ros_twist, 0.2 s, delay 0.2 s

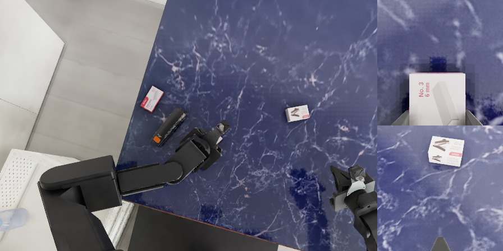R 328 -229 128, 62 44 -65, 58 -82 -1, 0. L 334 92 19, 36 -25 -90, -56 -83 0, 37. Camera 227 126 1111, 13 3 -99, 24 -97 0

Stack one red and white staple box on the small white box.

right_twist: {linear: {x: 0.000, y: 0.000, z: 0.000}, angular: {x: 0.00, y: 0.00, z: 0.00}}
right_gripper: {position: 0.000}
left_twist: {linear: {x: 0.056, y: -0.092, z: 0.070}, angular: {x: 0.01, y: 0.03, z: -0.22}}
left_gripper: {position: 0.031}
